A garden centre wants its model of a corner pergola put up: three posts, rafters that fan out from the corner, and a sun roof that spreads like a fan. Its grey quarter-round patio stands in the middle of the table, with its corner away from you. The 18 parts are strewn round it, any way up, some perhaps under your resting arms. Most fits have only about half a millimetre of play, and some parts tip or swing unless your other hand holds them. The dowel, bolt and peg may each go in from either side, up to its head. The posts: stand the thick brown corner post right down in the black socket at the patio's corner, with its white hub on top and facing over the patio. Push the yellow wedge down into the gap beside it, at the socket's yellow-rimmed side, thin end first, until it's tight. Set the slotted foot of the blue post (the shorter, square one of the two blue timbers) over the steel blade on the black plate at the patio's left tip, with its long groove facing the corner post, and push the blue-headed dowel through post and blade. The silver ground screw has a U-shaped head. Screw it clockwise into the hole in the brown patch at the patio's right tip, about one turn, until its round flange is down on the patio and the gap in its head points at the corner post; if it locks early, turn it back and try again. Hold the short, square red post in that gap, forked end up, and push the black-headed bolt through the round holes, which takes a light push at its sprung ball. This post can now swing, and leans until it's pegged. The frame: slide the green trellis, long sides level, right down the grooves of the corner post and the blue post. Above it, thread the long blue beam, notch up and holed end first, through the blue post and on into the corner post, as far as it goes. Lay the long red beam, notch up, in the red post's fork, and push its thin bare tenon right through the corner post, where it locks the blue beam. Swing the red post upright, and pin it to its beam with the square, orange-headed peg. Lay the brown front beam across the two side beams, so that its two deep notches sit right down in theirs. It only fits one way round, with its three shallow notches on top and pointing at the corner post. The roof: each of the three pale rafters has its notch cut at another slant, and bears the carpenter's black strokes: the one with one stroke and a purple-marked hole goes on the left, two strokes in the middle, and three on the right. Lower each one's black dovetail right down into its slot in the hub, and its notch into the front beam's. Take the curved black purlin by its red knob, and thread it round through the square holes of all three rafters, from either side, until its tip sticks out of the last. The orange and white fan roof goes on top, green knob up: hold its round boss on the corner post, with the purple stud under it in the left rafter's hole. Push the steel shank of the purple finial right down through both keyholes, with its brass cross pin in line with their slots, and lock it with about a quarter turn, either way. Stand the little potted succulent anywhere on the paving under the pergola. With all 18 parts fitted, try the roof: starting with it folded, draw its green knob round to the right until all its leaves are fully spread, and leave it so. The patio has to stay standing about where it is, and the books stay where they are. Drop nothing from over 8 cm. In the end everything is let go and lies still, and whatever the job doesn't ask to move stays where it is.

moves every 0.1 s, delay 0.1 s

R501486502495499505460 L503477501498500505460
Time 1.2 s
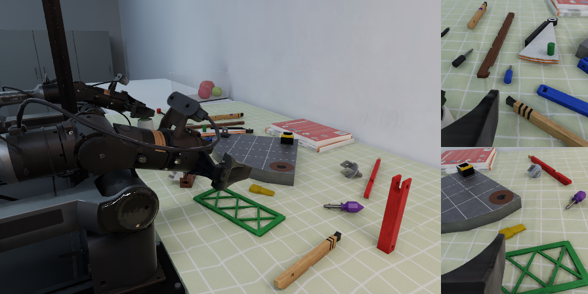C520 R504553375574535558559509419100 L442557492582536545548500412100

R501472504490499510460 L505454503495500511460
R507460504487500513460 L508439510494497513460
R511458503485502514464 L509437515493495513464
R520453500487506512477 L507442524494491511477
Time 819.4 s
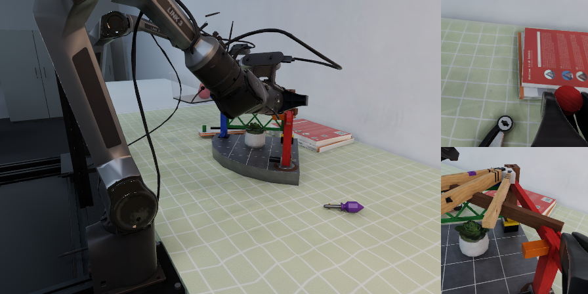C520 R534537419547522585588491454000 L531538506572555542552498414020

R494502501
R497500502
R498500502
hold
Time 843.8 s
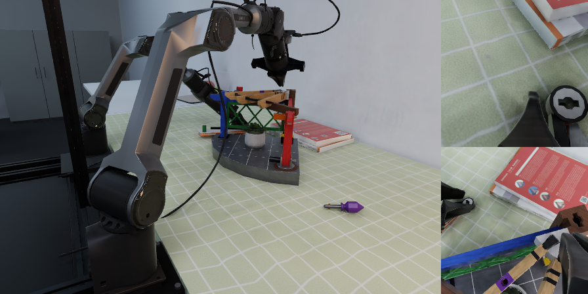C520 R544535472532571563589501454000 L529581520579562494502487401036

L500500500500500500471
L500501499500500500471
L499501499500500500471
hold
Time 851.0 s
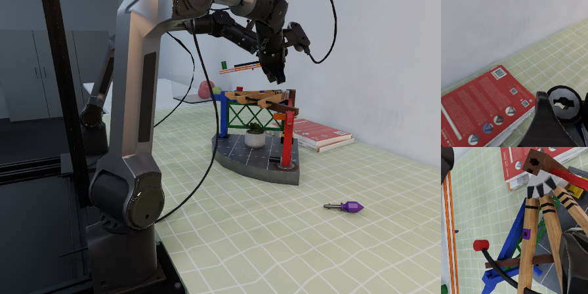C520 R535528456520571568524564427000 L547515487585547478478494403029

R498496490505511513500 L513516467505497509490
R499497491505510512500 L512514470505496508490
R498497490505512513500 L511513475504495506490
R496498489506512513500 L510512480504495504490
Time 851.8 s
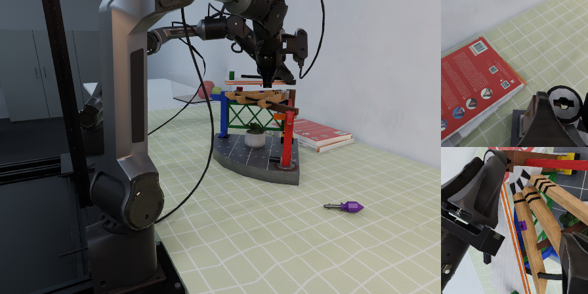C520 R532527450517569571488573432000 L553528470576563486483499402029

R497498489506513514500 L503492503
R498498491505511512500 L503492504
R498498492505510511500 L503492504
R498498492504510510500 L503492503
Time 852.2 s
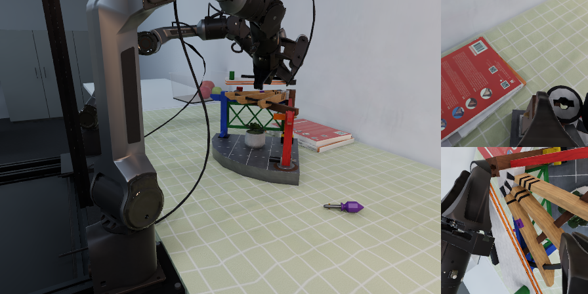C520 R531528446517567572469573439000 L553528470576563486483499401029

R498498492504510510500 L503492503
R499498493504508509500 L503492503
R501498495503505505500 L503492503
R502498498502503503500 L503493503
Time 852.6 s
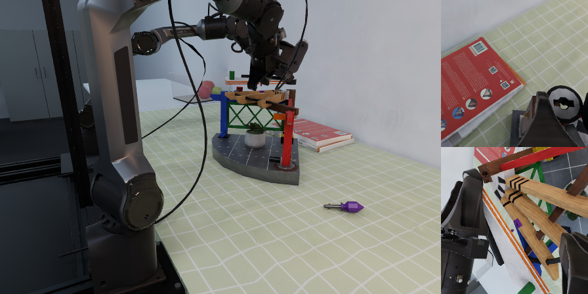C520 R530528444516566573456571445000 L553528470576563486483499401029

R502497499 L502493504
R502497499 L502493504
R502498499 L502493503
R502498499 L502493503
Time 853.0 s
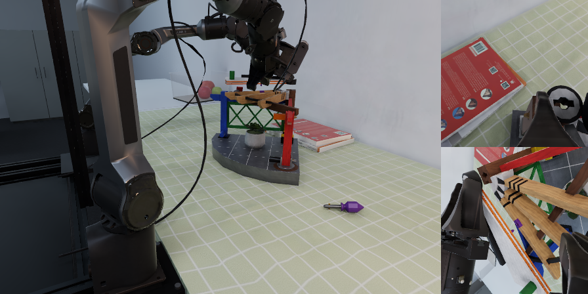C520 R530527444517566573454571446000 L553528470576563486483499401029

R502498499 L503493503
R502497499 L503493503
R502497499 L502493503
R502498500 L502493504
R501498500 L502493504
R501498500 L502493503
R502498500 L503493503
R501498500 L503493503
R501498500 L502493503
R501498500 L502493503
R501498500 L503493503
R502498500 L502493503
R501498500 L502493503
R501498500 L503493503
L503493503
L502493503
L502493504
L502493504
L503493503
L503493503
L502493503
L502493503
L502493503
L502493503
L503493503
L502493503
L502494502
L502496502
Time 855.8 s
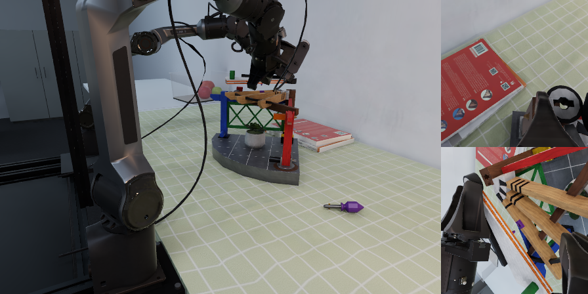C520 R530527444517566573453571447000 L553527470577563486483499401029

L502496502
L502495502
L502495502
L501497502
L501498502
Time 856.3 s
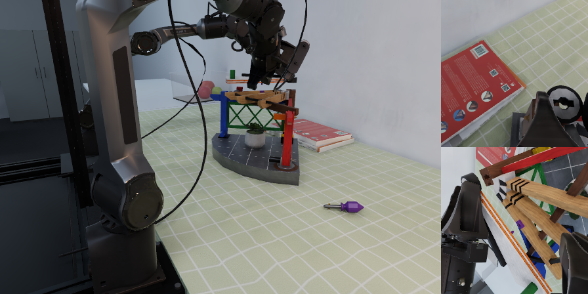C520 R530527444517566573453571447000 L553527470577562487483499401029

L501498502
L501498502
L501499502
L501498502
L501498502
L501499502
L501499502
L501499502
L501499502
L501501503
L501504503
L500506504
L500507504
L500506504499501499490
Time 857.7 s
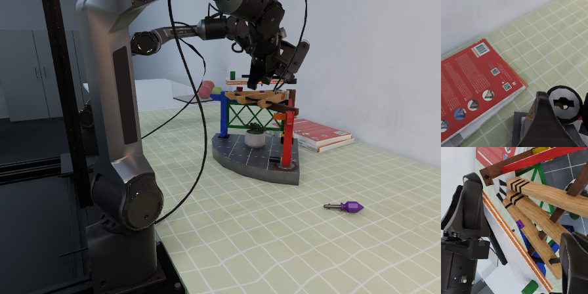C520 R530527444517566573453571447000 L553528471577563487484499401029

L500503503
L500500501
L500498500
L500495499
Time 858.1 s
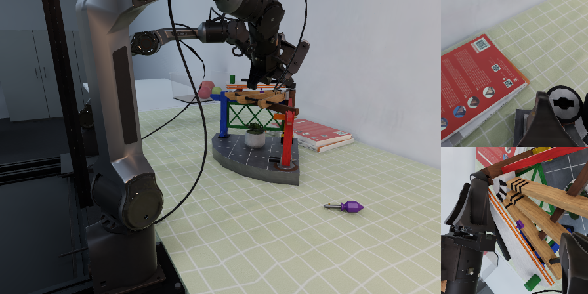C520 R530527444517566573453571447000 L553531472576563486484498401029

L500495499
L500495499
L500495500
L500495499
L500495499
L500495499
L500495500
L500495499
L499496500
L499496500
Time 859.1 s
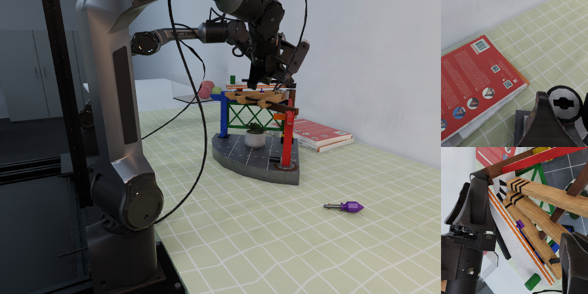C520 R530527444517566573453571447000 L553531472577563486483498401029

L499496500
L499495500
L499494500
L499495500
L499495500
L499494500
L499494500
L499495500
L499494500
L499494500
L499494500
L499494500
L499494500
L500496500
L500497500
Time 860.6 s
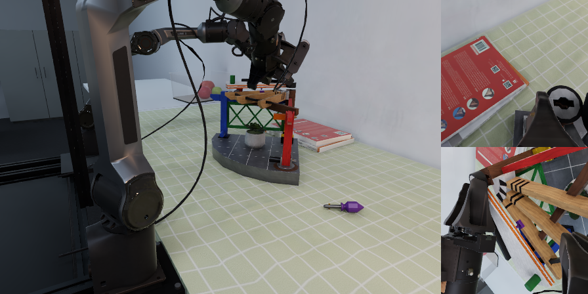C520 R530527444517566573453571447000 L553530471577562486483498401029

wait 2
L500501500
L500502499
L500503499
L501504499
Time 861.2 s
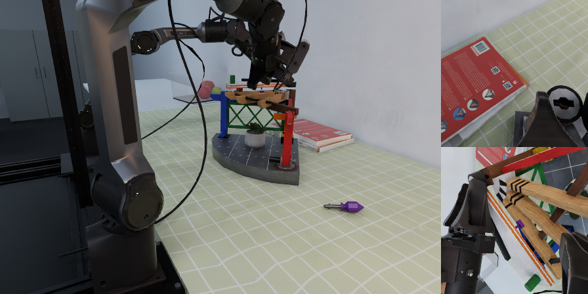C520 R530527444517566573453571447000 L553530472577562486483498401029

L501504499
L500504499
L500505498
L500505498
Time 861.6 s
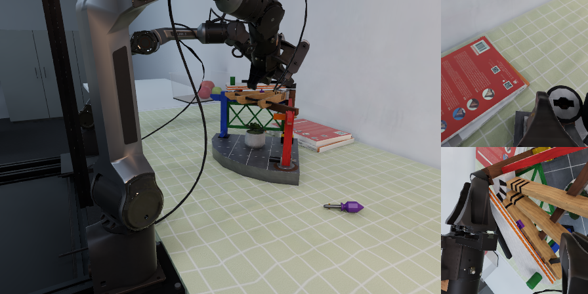C520 R530527444517566573453571447000 L553531472577562486483498401029

L500504499
L500504498
L500503498
L500502498
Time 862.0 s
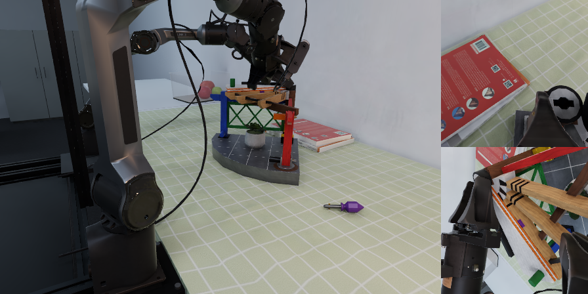C520 R530527444517566573453571447000 L553532472578562486483498401029

L500502498
L500502498
L500503498
L500502498
L500502498
L500502498
L500502498
L500502498
L500502498
L500502499
L500502500
R515501495497501494538 L500501500501501500490
R530501491495502489538 L500500499
R536502489494502486527
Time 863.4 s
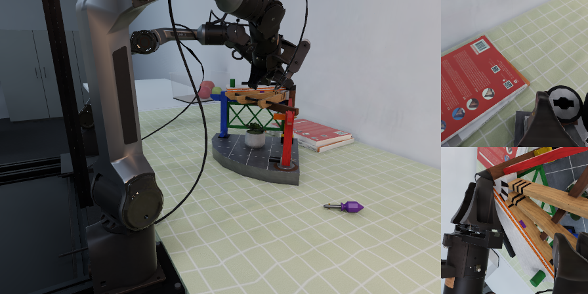C520 R532526443519566573455572447021 L553532472578561486483499401029

R541505487493502485507
R543508486492502484500
R541508487492502485500
R541511484490502486500
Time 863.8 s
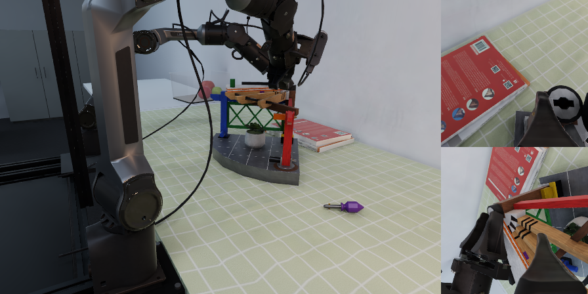C520 R544526438530567568464574443037 L553532472578561486483499401029

R541514481488501486500
R540515481487501488500
R536522479485499491500
R532527477484499494500
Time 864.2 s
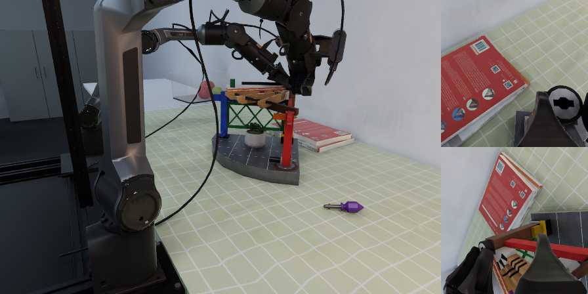C520 R556529432540570560473571435037 L553532472578561486483499401029

R527532476483498496500
R521537475482497499500
R517539474482496502500
R514538475483497503500
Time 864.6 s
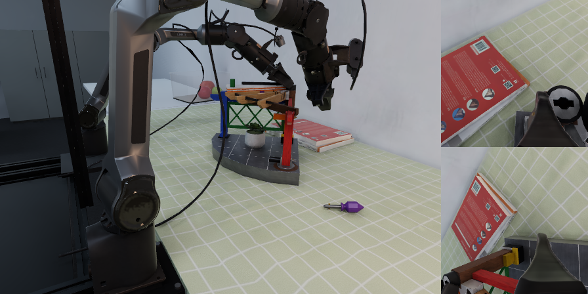C520 R564538424542577548477560424037 L553532472578561486483499401029

R511539473483497505500
R509540472482496506500
R508538472483496506500
R506538470483496507500
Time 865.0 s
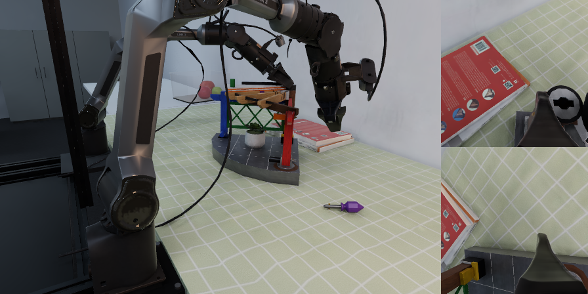C520 R567550415536586535476545414037 L553532472578561486483499402029

R505538468483497507500
R504535469484497507500
R503535468484497508500
R502533467484496509500
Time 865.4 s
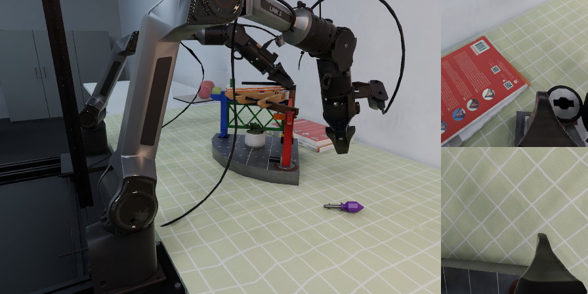C520 R568560406528593521476529407037 L553532472578561486483499402029

R501531469485496508500
R500523477489497506500
R500519480491498505500
R499517482492498505500
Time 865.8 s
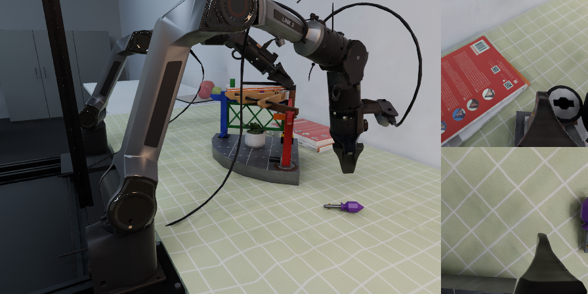C520 R568568397521597510477515404037 L553532472578561486483499402029

R499517482492498505500
R499516484493498505500
R499514486494498505500
R499513488494498504500
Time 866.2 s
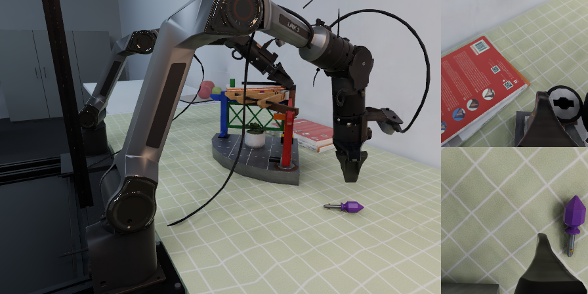C520 R567571392517599504477508403037 L553532471578561486483499402029

R499512488494498504500
R499512489494499504500
R499512489495499504500
R499511490496499503500
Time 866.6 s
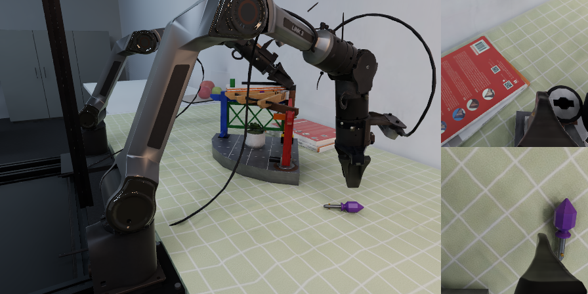C520 R568573390514599501478504403037 L553532471578561486483499402029

R499509493497499502500
R498508495497499502500
R498508495497499502500
R498508496497499502500
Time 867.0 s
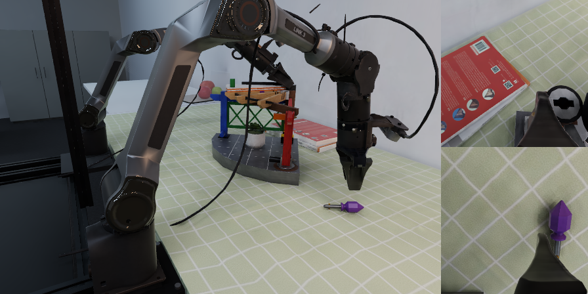C520 R568574389513599500478503403037 L553532471578561486483499402029

R498508496498499502500
R498508496498499502500
R498508496498499502500
R498508497498499502500
R498508497498499502500
R497508497498499502500
R498508497498499502500
R498508496498499502500
R497508497498499502500
R497508497498499502500
R497508496498499502500
R497508496498499502500
R497508497498499502500
R497508496498499502500
R497508496498499502500
R497508496498499502500
R497508496498499502500
R497508496498500502500
R497508497498500502500
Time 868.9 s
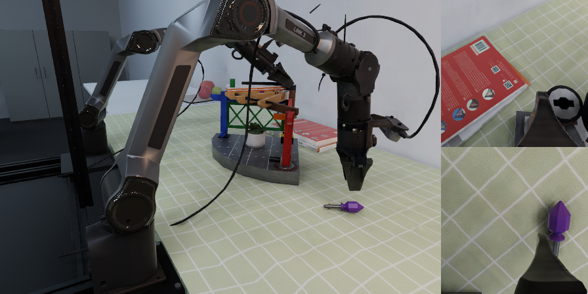C520 R568574388513599499479502402037 L553532471578561486483499402029

R498506497
R498505498
R498504498
R498504498
R498505498
R498504498
R498504498
R498504498
R498505498
R498504498
R498504498
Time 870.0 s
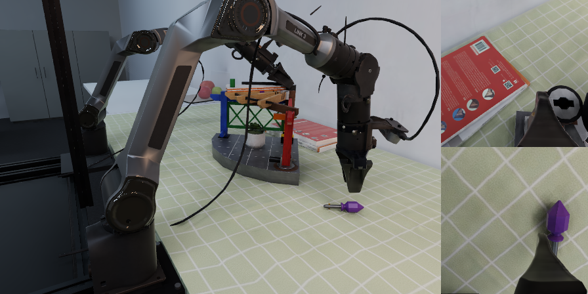C520 R567575388513599499479501402037 L553532471578561486483499402029

R498503499
R499503499
R499503499
R499503499
R499503499
R499502499
R499502499
R499502499
R499502500
R499502500
R499502499
R499502500
R499502500
R499502499
R500512499500500504500
R502520499501501506500
R503522499501501507500
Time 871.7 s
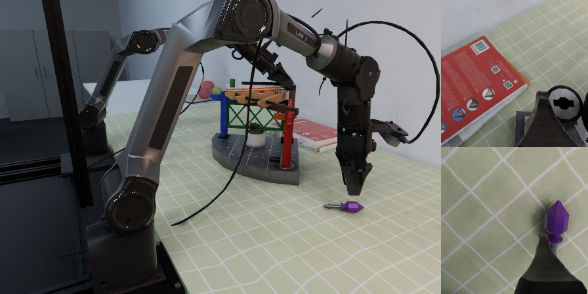C520 R567577387511599498479500402037 L553532471578561486483499402029

R503514501502501505500
R503510502502500503500
R503508503502500503500
R503508503502500503500
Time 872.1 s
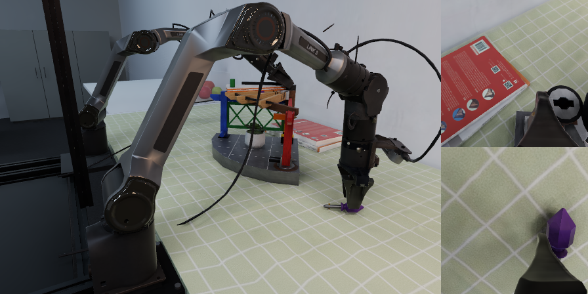C520 R567583386505600498478499403037 L553532471578561486483499402029

R503508502502501503500
R502505502
R502504502
R502505503502500502500
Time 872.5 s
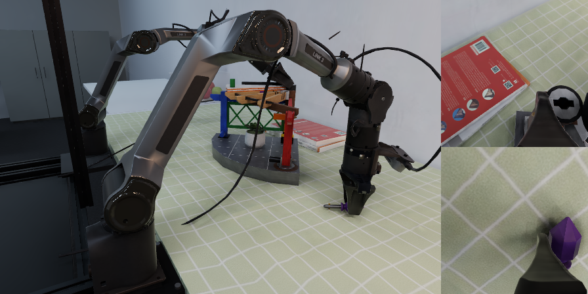C520 R568586386502600499477499403037 L553532471578561486483499402029

R502506503
R502504503
R502501503
R502499503
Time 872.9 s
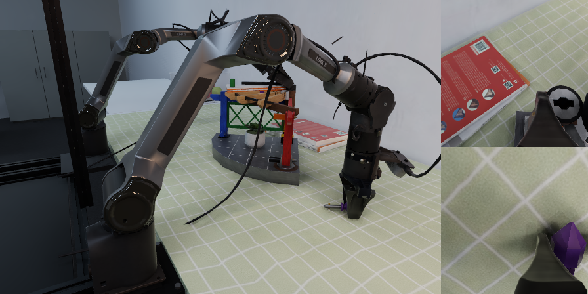C520 R568589386500600499477499403037 L553532471578561486483499402029

R502498503
R502498503
R502498503
R502498503
R502498503
R502499502
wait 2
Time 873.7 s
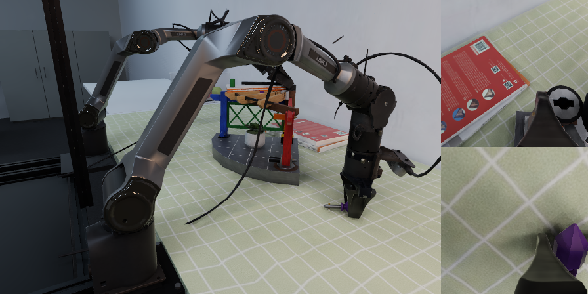C520 R569588386500600500477500403037 L553532471578561486483499402029

hold
hold
R500500500500500501462
R500500500500500501462
R499500500500500500478
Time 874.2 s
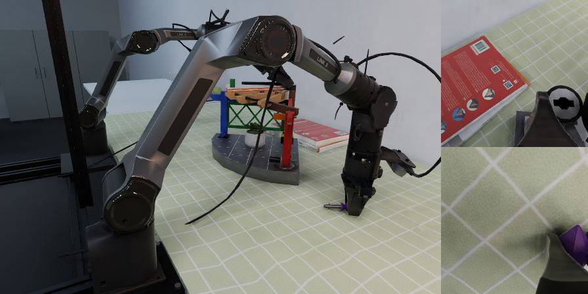C520 R569588386500600500477500403022 L553532471578561486483499402029

R499500500500500500479
R499500500500500500479
R499500500500500500479
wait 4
R498486500499500494490 L500500500500500500521
R496471501498501489490 L500500500500500500521
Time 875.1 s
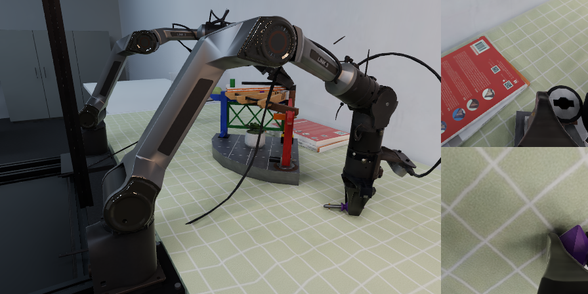C520 R568588386499600500477500403021 L553532471578561486483499402031

R505465506498499483490 L500500500500500500517
R517464510498498478490
R528469515499496476490 L491494502
R534474518500495476490 L483489503
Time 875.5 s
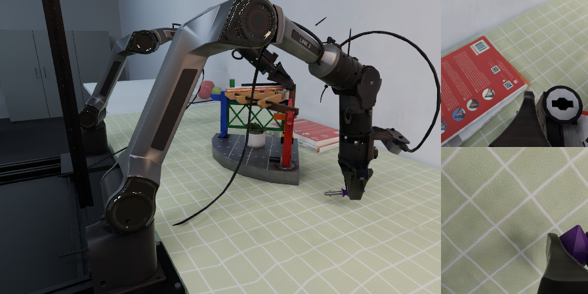C520 R570579388515599498479501402021 L553532471578561486483499402049

R527481515501495483490 L484489502
R527479518502495483490 L486486503497498500500
R530473522503494480490 L487486504494497500500
R526475520503494483490 L489491503494497501500
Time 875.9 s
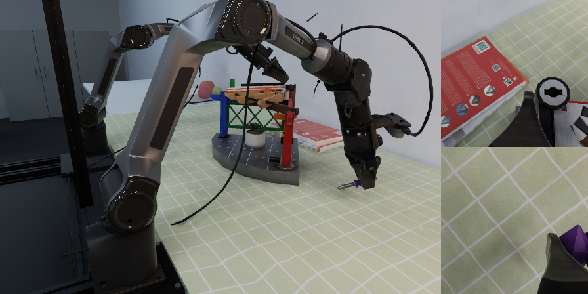C520 R577575391530595499484504401021 L549529472578561486482500402049

R526471524503493482490 L493492502488495501500
R526467527504493480490 L497492500483493502500
R522470525504494482490 L498494500484494502500
R521467528505493482490 L499491500484494501500
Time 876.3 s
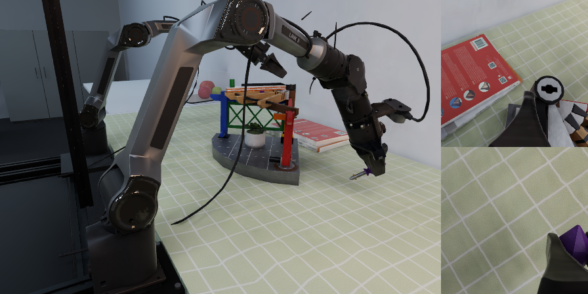C520 R586570398548588503493508401021 L548525473578560483488488401049

R522463530505491481490 L501491500482493501500
R519465527505492483490 L501492500484494501500
R517462531506491482490 L501493500483494502500
R515460533506491482490 L501495501482494503500
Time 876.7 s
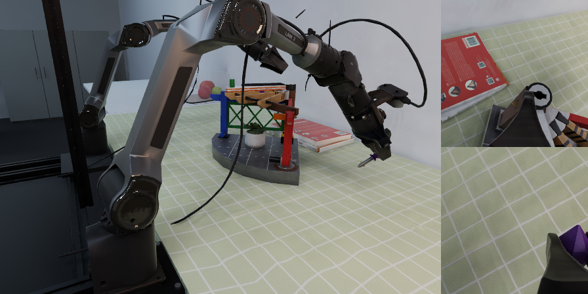C520 R591564405559580510501511401021 L548521473580557479494474404049

R513463531506491484490 L501497501484495503500
R511460533506490483490 L501498501483494503500
R509458535507489482490 L500498501482494503500
R507461532506490484490 L500499501484495503500
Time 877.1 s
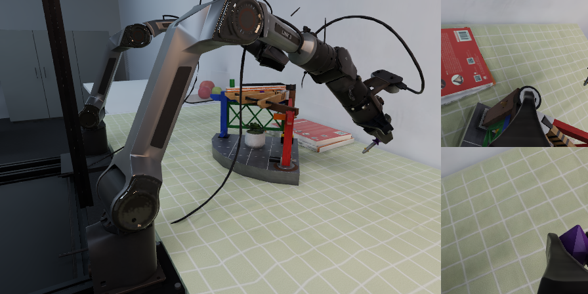C520 R595556414569569519513515402021 L548517473580554475501456410049

R505458535507489484490 L500500501483495504500
R503456537507488484490 L500500502482495505500
R501460534507489485490 L499501502483496504500
R498459536507488485490 L499501502483496505500
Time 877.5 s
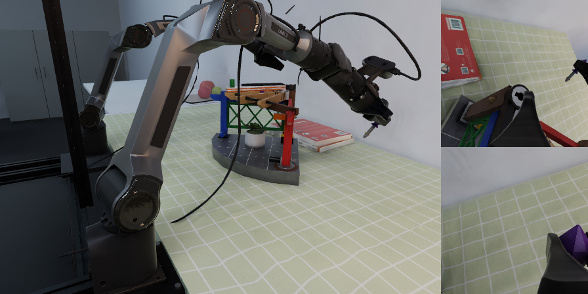C520 R597547424576558530525517405021 L549515474580552470508441420049

R495458538507487484490 L498502503482496505500
R495461534507488486490 L498503502484496505500
R492461536507487486490 L498503503483496505500
R489460538507486486490 L498505503482496506500
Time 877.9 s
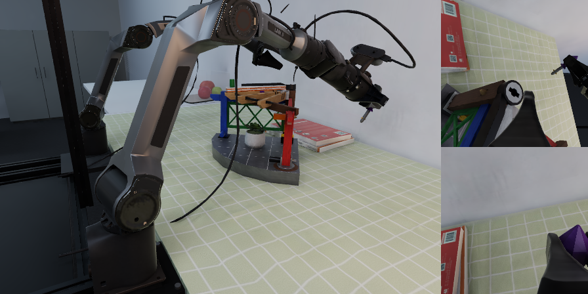C520 R596539434578546542539517409021 L548513476580549466514429431049

R489464534507487487490 L498506503483496506500
R485465536507486487490 L497507504482496506500
R482466537507485487490 L497507504481496507500
R483470533506486489490 L497507504484497506500
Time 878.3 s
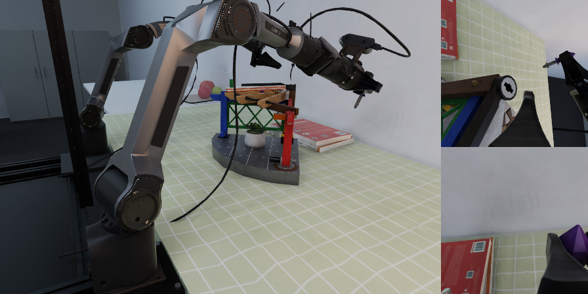C520 R593531444576535555552517416021 L548512478580546461520419446049

R479471534505485489490 L496506504483497506500
R476472535505484488490 L496507504482497507500
R478475531504485490490 L497507504483497506500
R474475532504484490490 L497506504482497506500
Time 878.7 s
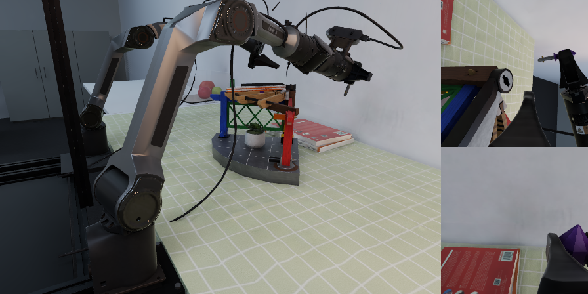C520 R588525452571526565563516424021 L547512480580543457526412459049

R471476534504482490490 L496506505481497507500
R473481530504484492490 L496506504483497506500
R469482530504483492490 L496505505483497506500
R465483530503482492490 L496503506481497506500
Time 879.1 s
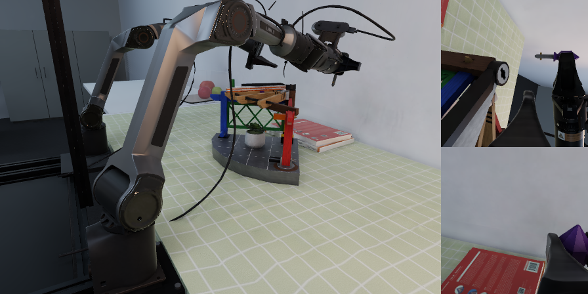C520 R579519462560517578578510438021 L546511483580539453532408479049

R469485526503484494490 L496502505483498505500
R465486526502483494490 L496501506482498505500
R463488526502482494490 L496502507481498506500
R466489523502484495490 L497503506483498505500
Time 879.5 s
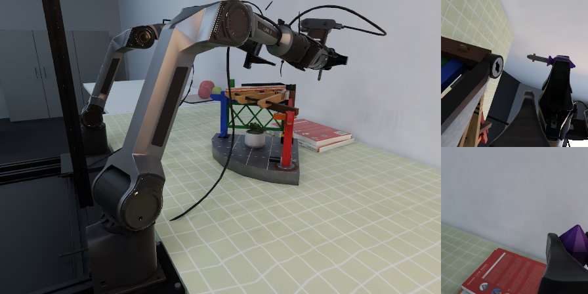C520 R570516470547513587587506452021 L546510486580533450536407496049

R467491521502484495490 L497503506484498505500
R470492517501486496490 L497503505486499504500
R472494515501487497490 L497503504487499504500
R476494513501489497490 L497504504489499504500
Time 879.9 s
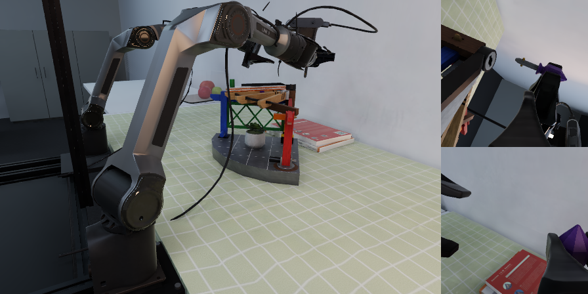C520 R561515475534510593594502466021 L545508488581528448539409512049

R479494511501491498490 L498504503490500504500
R484494508501493498490 L498504502492500503500
R487497507501494499490 L499505501494501502500
R489500506501495499490 L499505500496501502500
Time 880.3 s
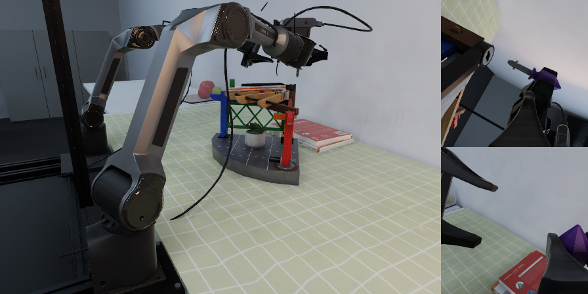C520 R556515477527510596596500473021 L545508490581525447541411519049

R490502506501496499490 L499506500497501502500
R490504505501496499490 L499506500498501502500
R490505505501496500490 L500506500
R491504504501496500490 L500506500
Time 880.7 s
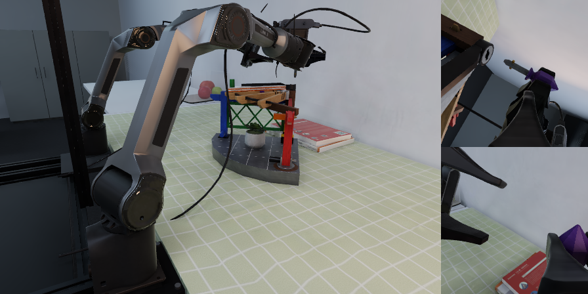C520 R554516478524510596597499475021 L545508490581525447541411520049

R493502504501497500490 L500506500
R494500503 L499505500
R494500503 L499505500
R494500503 L499504500
